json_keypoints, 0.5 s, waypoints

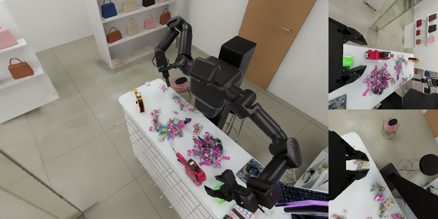R -101 -457 53, -16 13 -98, 57 82 1, 30. L 361 342 137, -6 -70 -71, -100 8 0, 79. Camera 808 438 1177, -46 -47 -75, -73 69 0
{"right": {"points": [-81.8, -471.6, 170.2, -115.9, -477.1, 52.6, -87.1, -435.9, 53.1]}, "left": {"points": [368.0, 426.5, 222.2, 311.2, 346.3, 137.3, 410.1, 337.9, 137.0]}}

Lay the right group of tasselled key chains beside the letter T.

{"right": {"points": [61.8, -376.6, 183.1, 37.8, -416.0, 65.2, 40.2, -335.6, 65.3]}, "left": {"points": [368.0, 426.5, 222.2, 310.9, 346.3, 137.3, 410.7, 337.9, 137.2]}}
